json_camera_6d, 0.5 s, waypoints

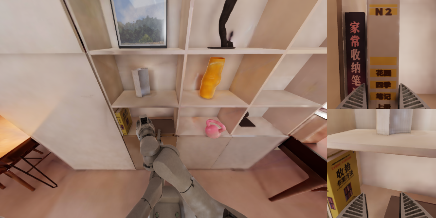R -141 81 641, -29 -24 93, 95 -18 25, 54. L -37 212 804, 1 -57 82, 0 -82 -57, 51. Base. Camera 717, 0 -81 -59
{"right": {"position": [-0.141, 0.081, 0.641], "rotation": [-0.107, -0.953, -0.282, 0.952, -0.180, 0.248], "gripper": 0.054}, "left": {"position": [-0.037, 0.212, 0.804], "rotation": [-1.000, -0.002, 0.007, -0.003, -0.821, -0.571], "gripper": 0.051}, "base": [0.000, 0.000, 0.000]}

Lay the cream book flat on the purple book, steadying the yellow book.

{"right": {"position": [-0.116, 0.091, 0.636], "rotation": [-0.107, -0.953, -0.282, 0.952, -0.180, 0.248], "gripper": 0.055}, "left": {"position": [-0.035, 0.208, 0.828], "rotation": [-1.000, -0.010, 0.004, 0.006, -0.815, -0.579], "gripper": 0.010}, "base": [0.000, 0.000, 0.000]}
